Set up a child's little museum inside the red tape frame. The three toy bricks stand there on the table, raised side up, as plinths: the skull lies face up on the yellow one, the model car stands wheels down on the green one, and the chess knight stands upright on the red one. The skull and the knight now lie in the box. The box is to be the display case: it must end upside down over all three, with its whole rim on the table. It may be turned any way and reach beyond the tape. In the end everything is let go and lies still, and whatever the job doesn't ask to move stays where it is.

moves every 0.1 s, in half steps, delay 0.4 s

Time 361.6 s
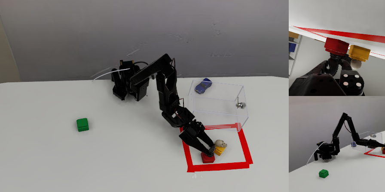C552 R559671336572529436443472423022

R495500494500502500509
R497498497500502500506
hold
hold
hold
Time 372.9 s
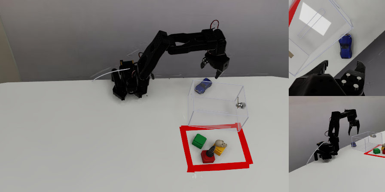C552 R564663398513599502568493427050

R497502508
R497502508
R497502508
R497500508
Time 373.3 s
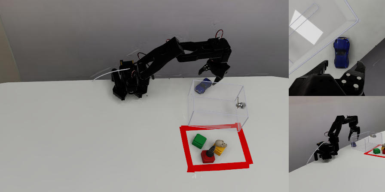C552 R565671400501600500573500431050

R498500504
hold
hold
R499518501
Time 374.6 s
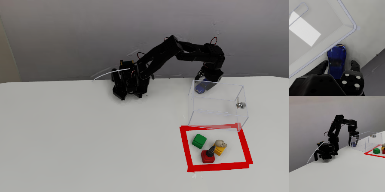C552 R562679401499600500574501433035

hold
hold
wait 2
R503484500
R506468500500500503490
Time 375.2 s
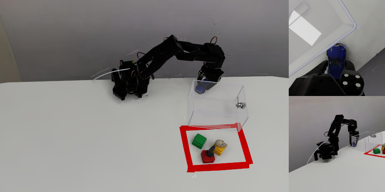C552 R562679401499600500574500433030

R513462499500522497490
R519468497503542489490
R517466495505558488490
R520458498508570485490
R521454497511574482490
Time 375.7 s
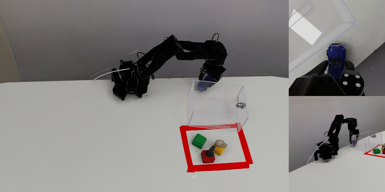C552 R563675401501600500572499431030

R519456491514574485490
R516456485515574487490
R512458481516576488490
R506456471516574488490
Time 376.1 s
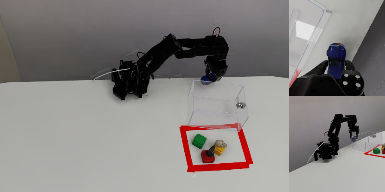C552 R567669402510599502536498407030

R504456462518576490490
R494452442516576491490
R482452422515576492490
R465460397511578498490
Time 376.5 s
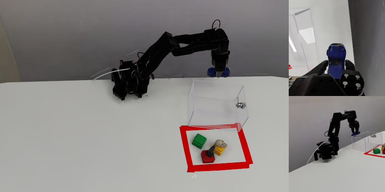C552 R570660401522597504483508402030

R450468384510578502490
R454482385510580505490
R464496396511578506490
R469506405511576506490
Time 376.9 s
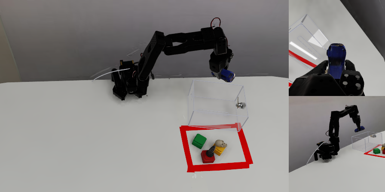C552 R568651388530595501435521427030

R471510410511578503490
R471522416514578504490
R472528420514578504490
R469558442518574511490
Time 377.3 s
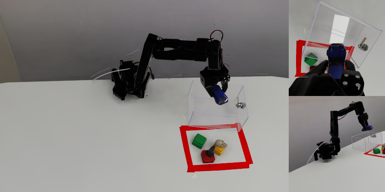C552 R560648366526596491406523476030

R468582461520568517490
R478582487516540515490
R488570505508516509490
R494546505504508504490
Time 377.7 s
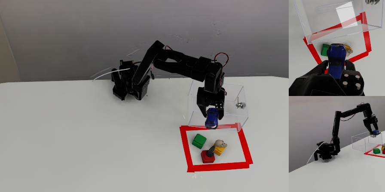C552 R555654350516598489407519532030

R496526501
R499510499
R497504500
hold
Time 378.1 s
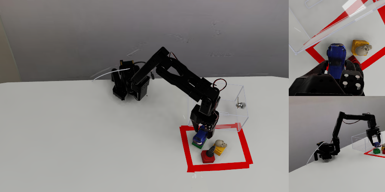C552 R552669348506600496418507556030

hold
R499504499500502500507
R500508500
R499508499500500500508
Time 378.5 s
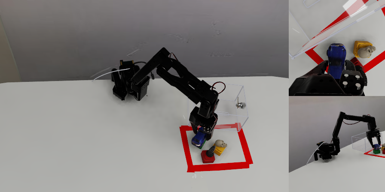C552 R552671348506600496418507557030

R497506500
R500504500500500500514
hold
hold
R499500499500500500492
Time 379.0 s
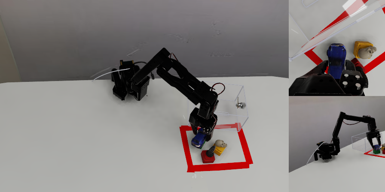C552 R552673347506600496418507557030

R499500499500500500490
R500500500500500500493
hold
hold
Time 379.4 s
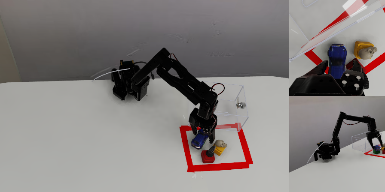C552 R552673348506600496418507557042

hold
hold
R499498501500500500507
R499494501499500499507
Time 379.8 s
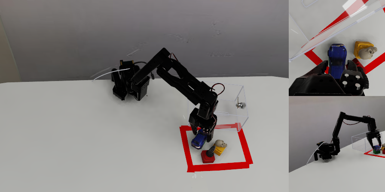C552 R552673348506600496418507557034

R499496501499500499505
hold
hold
hold
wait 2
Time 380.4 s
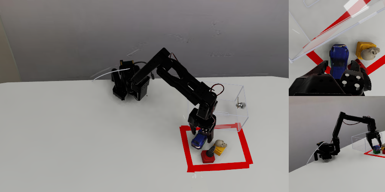C552 R551674348505600496418506557040

hold
hold
R499484501
R499468501
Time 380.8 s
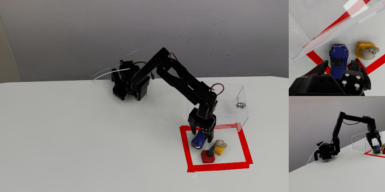C552 R551673348505600496418507557040

R495450507503514500500
R497440511501528499500
R496440517500546494500
R496446525502562493500
R494460529506566495500
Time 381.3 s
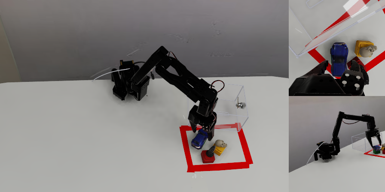C552 R551669348505600496420506559040

R494472529506568495500
R494482532507568496493
R492488536509566498493
R492494536509566498492
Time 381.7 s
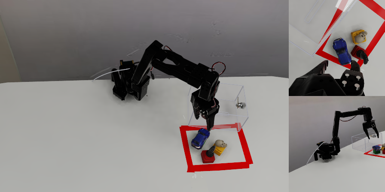C552 R550658352507600495450508586040

R496498535509568495495
R495502537510568496495
R494504535509566498500
R495504534509566498500
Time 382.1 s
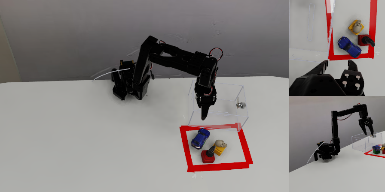C552 R549654358510599495502505600034

R494506535510566499500
R494508535510566505500
R491510535509568510500
R494508532508564512500
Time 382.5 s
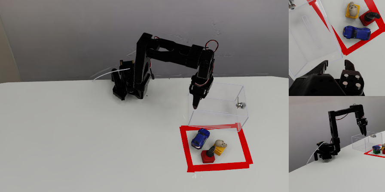C552 R547654365509600496554498584029

R494506529506558513500
R496506522505540512500
R499504514502526509500
R497504508502512506500
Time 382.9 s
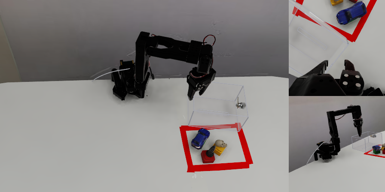C552 R546655371507600498589495545028

R498500504
hold
R498500504
R498500504
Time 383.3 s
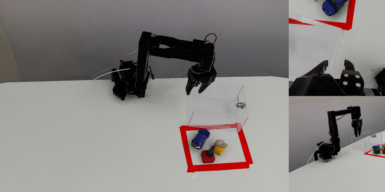C552 R546656375501600500598499518028

hold
hold
hold
hold
R500518500499500499500
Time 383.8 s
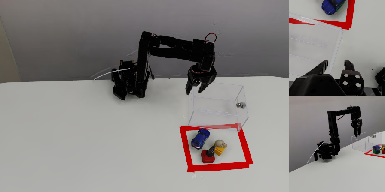C552 R546656375501600500598499518028

R500534500
R496538501
R491534502499502499500
R494518500500502497472
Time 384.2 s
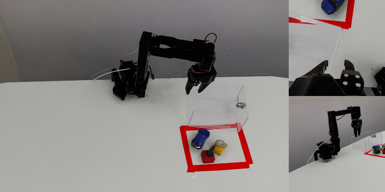C552 R546657375500600500598500518028

R499502499500500497472
R503498500500500497484
hold
hold
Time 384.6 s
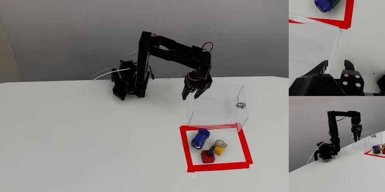C552 R544664376498600500598502518023

hold
hold
hold
hold
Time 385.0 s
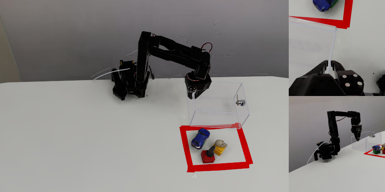C552 R544664376498600500598502517004

hold
R499494496499502499497
R498490491499504499497
R496488493
R499484493499504499497
R499480493500506497497
R499480493499504496498
R502480493
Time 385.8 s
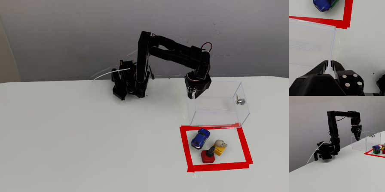C552 R544664376498600500598502517004

R500480494
R503484495499504496498
R505488493499504493498
R505490493499502493498
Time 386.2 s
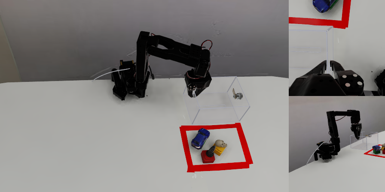C552 R543662375498600500599502516003

R503492495
R503492495
R502492496
R503494495
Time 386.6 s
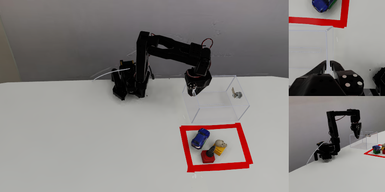C552 R543660375497600501599503516003

R502496496
hold
hold
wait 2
R500494500
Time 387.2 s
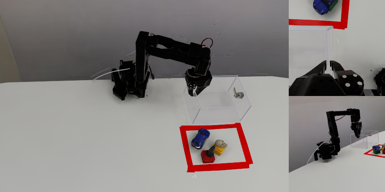C552 R543660375499600500599501515003

R500488500
R494482502499486496498
R491480505496470493498
R492476497494458490498
R492476488492452491498
R500486470489446494498
